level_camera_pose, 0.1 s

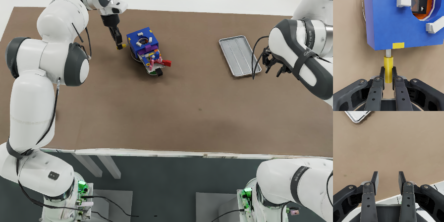R 409 784 553, 0 100 0, 92 0 -40, 38. L -205 963 817, 17 93 -33, 41 -37 -83, 15. Camera 1031, 2 90 44, 100 -2 0
R602696388500600500592500460038 L449741454517593467541463417015

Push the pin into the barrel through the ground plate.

L451740455517592466544462419000
